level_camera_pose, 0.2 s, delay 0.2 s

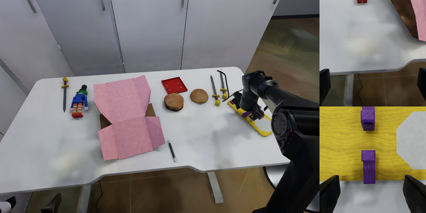R 378 565 453, 30 94 16, 45 0 -89, 71. L -304 452 85, -8 61 79, 100 4 7, 100. Camera 607, 0 76 65, 100 0 0
R594641363530594516545500411071 L424613271492561579600504507100

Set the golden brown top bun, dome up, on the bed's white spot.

R577632371529592527565502424099
